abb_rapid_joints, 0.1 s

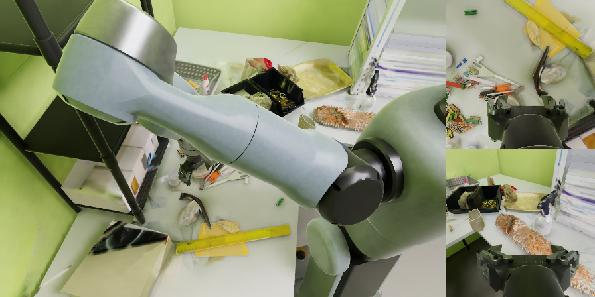R joints -117 71 69 135 26 -29 -31, 300 -321 128, 78 24 -57, 27 -96 -4, 103. L joints 84 39 -14 -122 14 -15 27, 307 380 93, 10 -1 -100, -47 88 -6, 75. Camera -179 441 875, 58 -17 -80, -28 -96 0
T_ROB_R: MoveAbsJ [-117.2,71.1,68.9,135.0,26.5,-28.5,-30.7], vmax, fine, tool0;
T_ROB_R: g_MoveTo 103.2;
T_ROB_L: MoveAbsJ [83.9,39.2,-13.9,-122.1,14.4,-15.0,26.9], vmax, fine, tool0;
T_ROB_L: g_MoveTo 75.2;

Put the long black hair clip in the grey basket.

T_ROB_L: MoveAbsJ [82.5,38.5,-10.5,-124.1,18.8,-15.8,25.8], vmax, fine, tool0;
T_ROB_L: g_MoveTo 76.5;
